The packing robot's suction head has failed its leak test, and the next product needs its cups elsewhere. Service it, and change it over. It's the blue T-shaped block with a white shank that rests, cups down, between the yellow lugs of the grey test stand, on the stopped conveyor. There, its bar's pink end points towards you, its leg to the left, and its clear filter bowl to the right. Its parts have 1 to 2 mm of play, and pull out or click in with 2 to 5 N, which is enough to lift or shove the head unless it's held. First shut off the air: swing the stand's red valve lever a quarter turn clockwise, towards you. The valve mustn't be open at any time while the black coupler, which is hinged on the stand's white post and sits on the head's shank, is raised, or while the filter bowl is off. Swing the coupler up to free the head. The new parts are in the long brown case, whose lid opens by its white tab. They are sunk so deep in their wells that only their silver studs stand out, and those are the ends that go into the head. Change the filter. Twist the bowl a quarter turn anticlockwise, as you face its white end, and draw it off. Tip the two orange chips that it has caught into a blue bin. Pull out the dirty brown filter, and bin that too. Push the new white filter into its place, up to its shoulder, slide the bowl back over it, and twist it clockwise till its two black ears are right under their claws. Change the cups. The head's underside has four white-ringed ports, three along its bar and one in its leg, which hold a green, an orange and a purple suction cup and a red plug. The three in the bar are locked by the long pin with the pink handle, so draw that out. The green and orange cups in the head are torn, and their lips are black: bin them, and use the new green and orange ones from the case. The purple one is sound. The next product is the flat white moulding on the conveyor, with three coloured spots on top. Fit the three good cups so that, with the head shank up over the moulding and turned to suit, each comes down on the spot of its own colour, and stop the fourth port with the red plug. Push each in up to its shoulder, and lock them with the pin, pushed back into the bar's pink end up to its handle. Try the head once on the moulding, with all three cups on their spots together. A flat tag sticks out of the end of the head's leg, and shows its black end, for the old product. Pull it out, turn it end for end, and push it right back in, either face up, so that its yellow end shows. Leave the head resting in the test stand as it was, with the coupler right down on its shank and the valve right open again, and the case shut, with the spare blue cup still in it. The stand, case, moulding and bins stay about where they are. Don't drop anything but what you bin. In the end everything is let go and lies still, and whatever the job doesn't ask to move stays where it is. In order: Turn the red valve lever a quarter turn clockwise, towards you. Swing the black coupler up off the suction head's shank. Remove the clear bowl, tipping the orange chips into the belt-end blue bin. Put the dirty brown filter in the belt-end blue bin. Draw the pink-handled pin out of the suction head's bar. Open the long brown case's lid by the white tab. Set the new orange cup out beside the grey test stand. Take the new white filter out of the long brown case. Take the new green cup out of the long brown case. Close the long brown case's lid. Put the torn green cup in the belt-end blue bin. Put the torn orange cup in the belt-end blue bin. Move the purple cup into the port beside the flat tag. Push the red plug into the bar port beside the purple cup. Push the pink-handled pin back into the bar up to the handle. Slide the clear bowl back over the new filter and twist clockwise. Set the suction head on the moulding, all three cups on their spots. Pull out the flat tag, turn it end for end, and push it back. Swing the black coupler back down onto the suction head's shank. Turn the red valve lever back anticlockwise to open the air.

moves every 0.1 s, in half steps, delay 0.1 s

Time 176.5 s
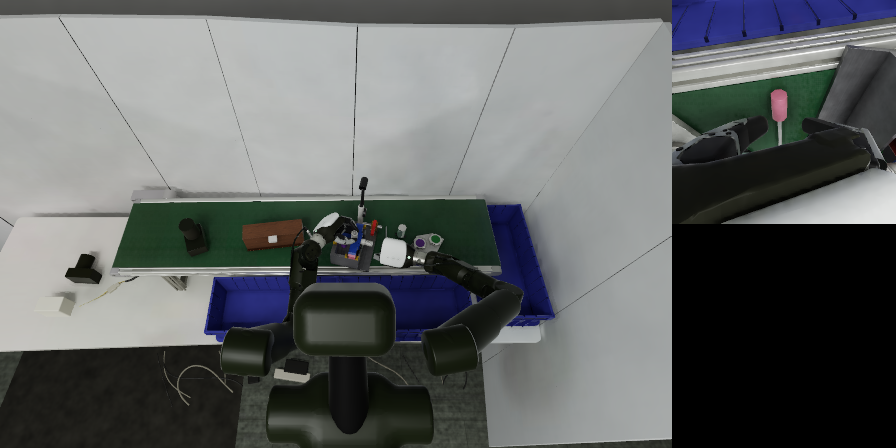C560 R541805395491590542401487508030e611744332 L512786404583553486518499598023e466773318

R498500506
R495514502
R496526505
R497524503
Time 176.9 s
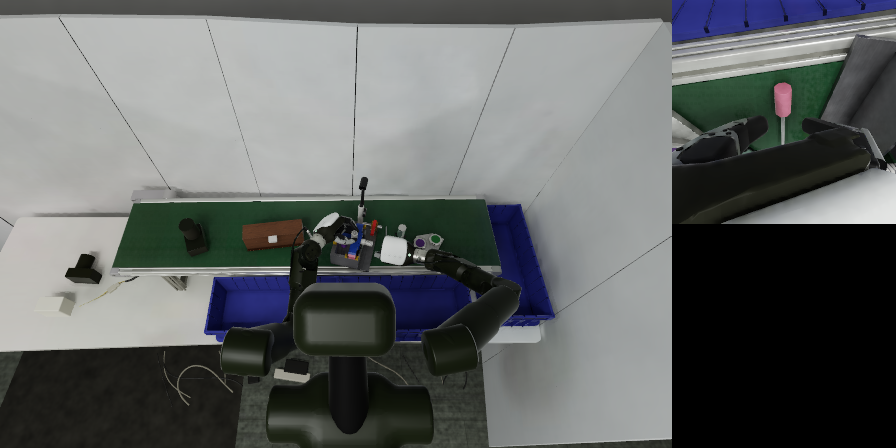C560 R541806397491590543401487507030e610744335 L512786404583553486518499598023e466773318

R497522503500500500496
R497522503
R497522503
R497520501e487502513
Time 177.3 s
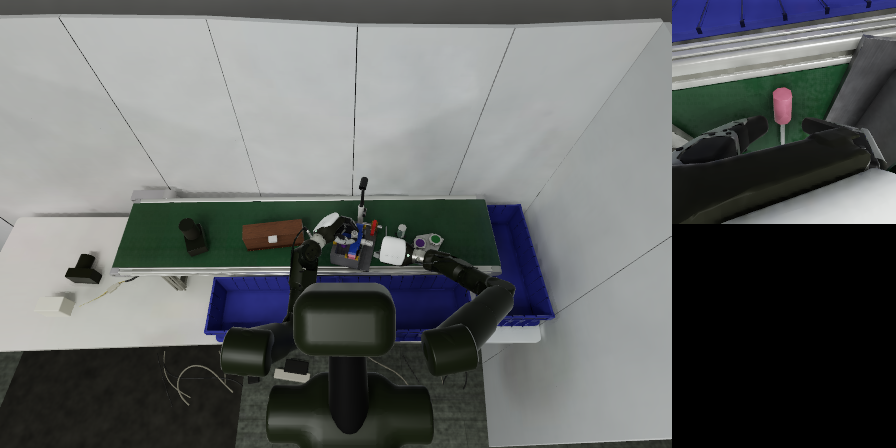C560 R541810398491590543401487508030e607746336 L512786404583553486518499598023e466773318

R498518499e490500511
R498518499
R495512502499500502488
R496510501499500502488
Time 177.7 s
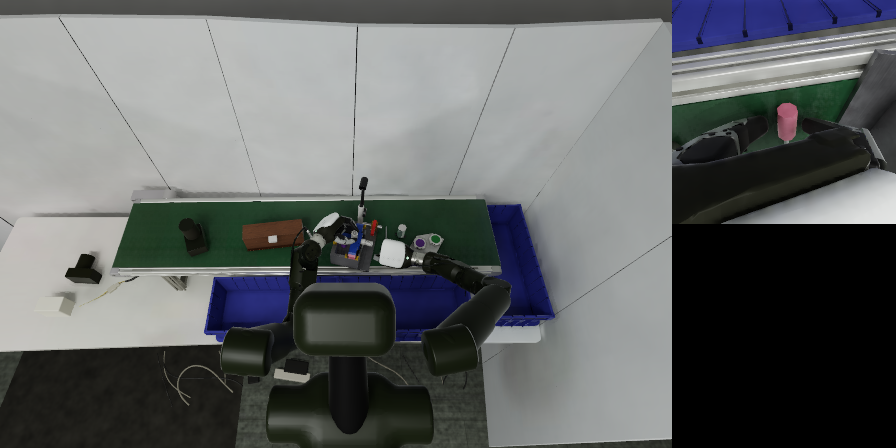C560 R541814397492590542401487507027e606747337 L512786404583553486518499598023e466773318

R498506499
hold
R498502499500500500485
R498502499500500500485
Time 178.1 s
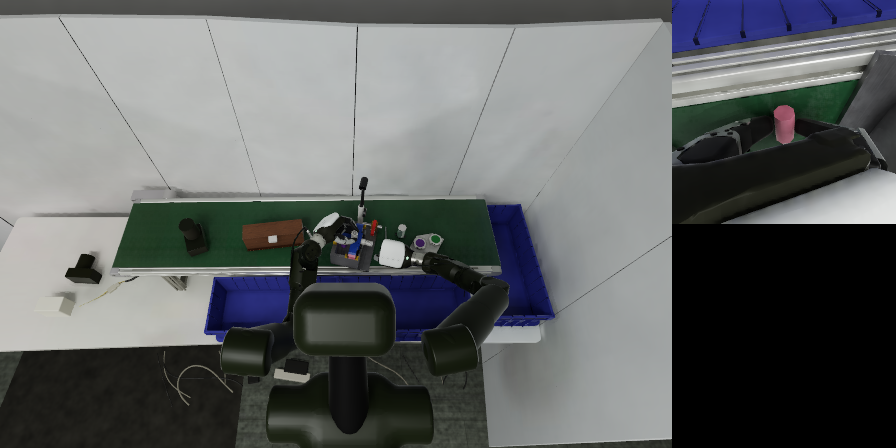C560 R541815398491590542401487507017e605747337 L512786404583553486518499598023e466773318

R498502499500500500491
R498502499500500500491
R498500499500500500491
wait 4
R500470500
R500438500
R494420487502500507491
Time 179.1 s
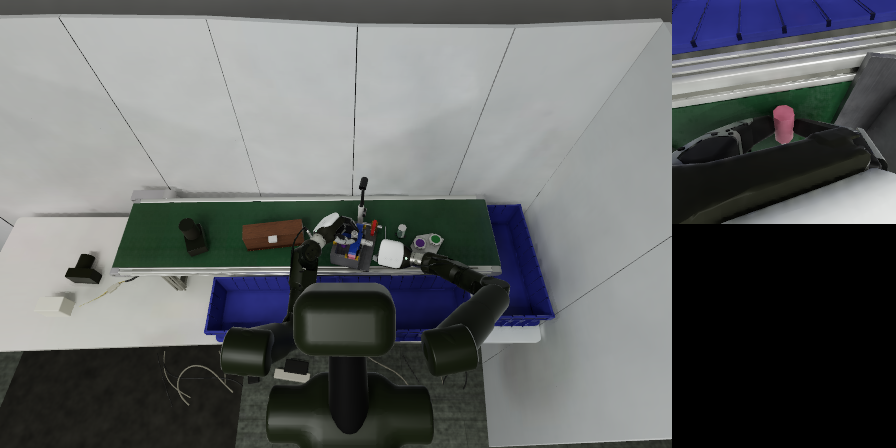C560 R539813397491591541401487507015e606746336 L512786404583553485518499598023e466773318

R490418480505502510491
R478430454505504516491
R467438436507506523491
R466446421506506527491
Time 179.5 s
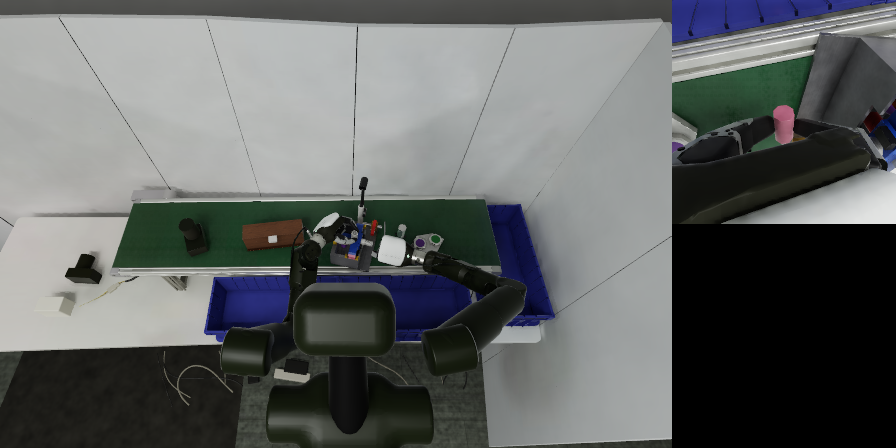C560 R536797392485588545403478509015e613741332 L512786404583553485518499598023e466773318

R465448416504506527491
R468454426503508522491
R468460434504506520491
R471466442504506520491e501538435
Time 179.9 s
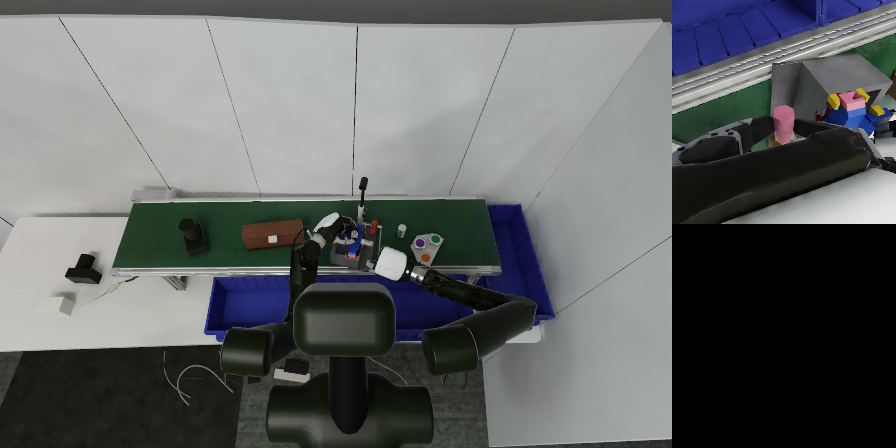C560 R529787378472583549408462512015e618745321 L512786404583553485518499598023e466773318

R469472443504506520491e492550425
R464478439503508522491
R469484449501506517491
R466492452501506517491
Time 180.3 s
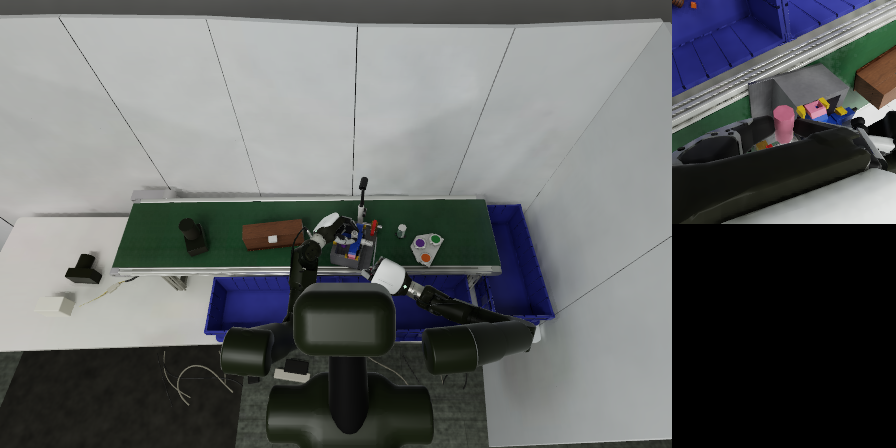C560 R523782367464577553414450514015e616752309 L512786404583553485518499598023e466773318

R457496452504506518491e457562422
R464500462502504513491e460556425
R463512460497504514491
R458516462501506515491
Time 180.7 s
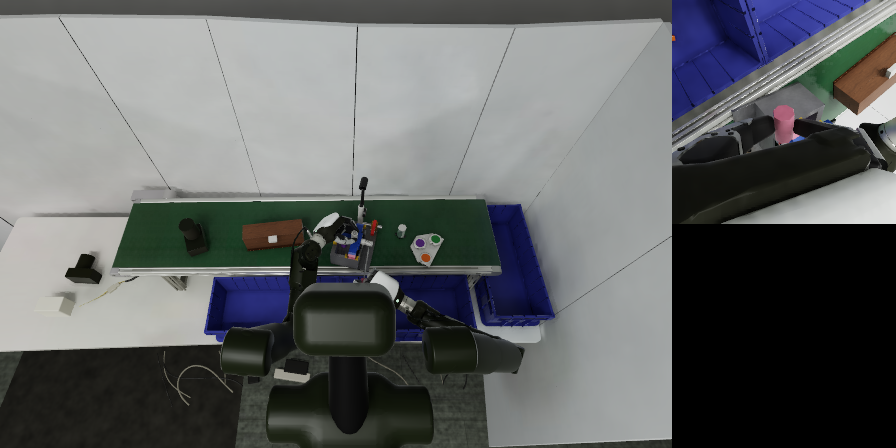C560 R516782358458572555420442515015e609762298 L512786404583553485518499598023e466773318

R467512474502504511491e450542441
R463524473499502508491e442542436
R460532476501506511491
R458532473501506511491
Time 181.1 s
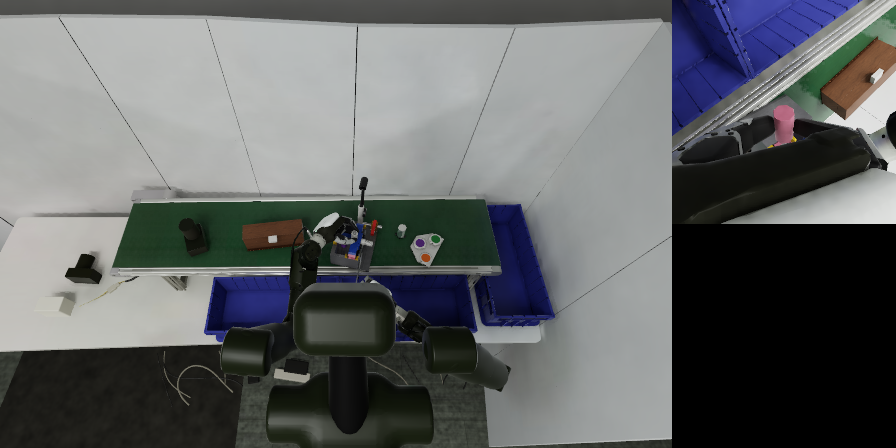C560 R509784354455568558425436515015e600769288 L512786404583553485518499598023e466773318

R464530475499504508491
R467524480500502506491e443524451
R472522484500502506491e441522450
R479518488500504506491
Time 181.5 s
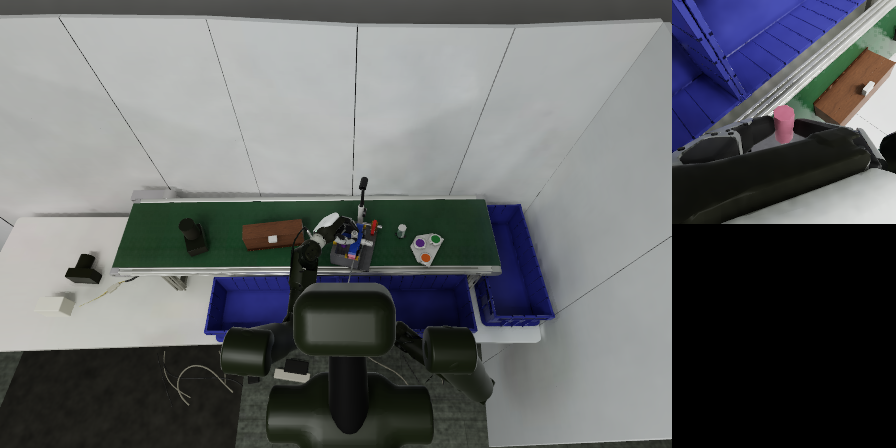C560 R501789349452564559428432516015e590774281 L512786404583553485518499598023e466773318

R486516491501504504491
R489512494
R493508502e474506483
R499506510e475506487
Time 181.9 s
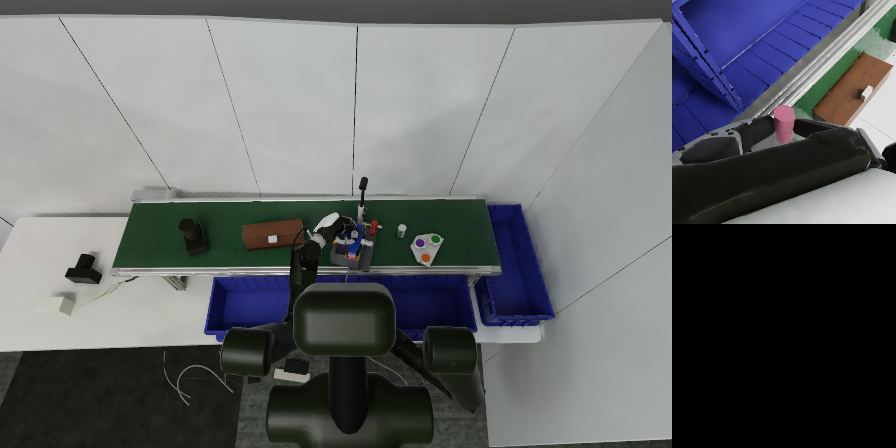C560 R498792347451563560430430517015e584776277 L512786404583553485518499598023e466773318

R501506515
R502506518
R500504513
R499500508
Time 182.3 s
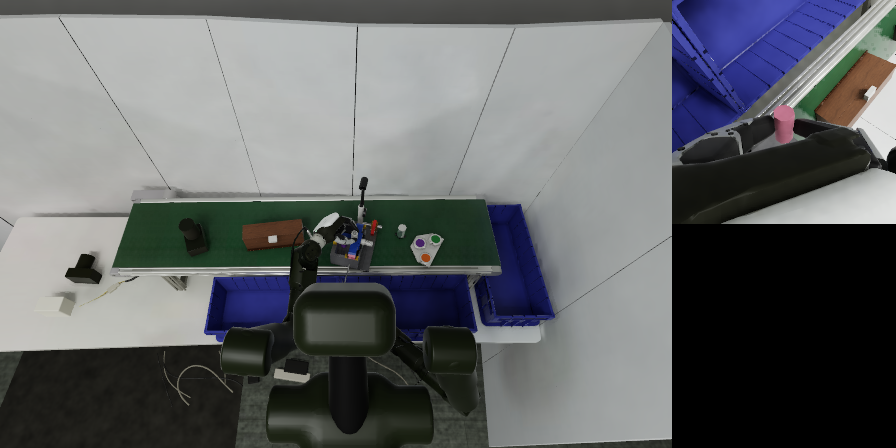C560 R498794349451564560430430518015e581777276 L512786404583553485518499598023e466773318

R501498504
hold
Re493502496
Re491502495
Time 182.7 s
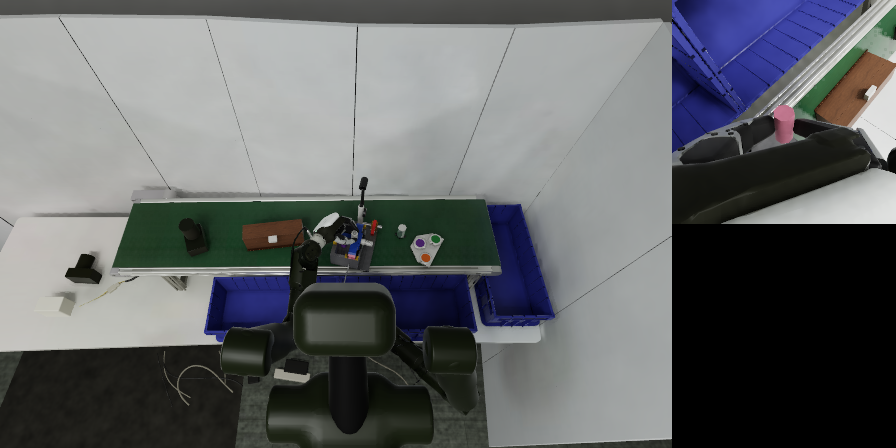C560 R498794349451564560430430517015e581777276 L512786404583553485518499598023e466773318

hold
hold
hold
R501500504501500503491
R502500511
